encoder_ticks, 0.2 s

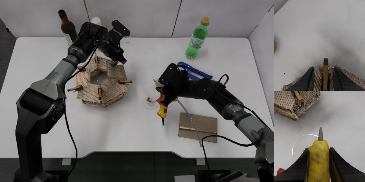R joints 22 88 -55 36 32 -61, 328 -98 179, 41 52 -75, 83 -56 6, 23. L joints -24 123 -116 -3 63 21, 472 71 166, 30 -22 -93, -71 -70 -6, 25. Camera -5 -8 859, 42 0 -91, 1 -100 0
2301,3054,1425,2453,2407,1356,23,1770,3447,732,2013,2770,2283,25

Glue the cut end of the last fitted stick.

2301,3054,1425,2453,2407,1356,0,1765,3456,744,2013,2748,2281,24
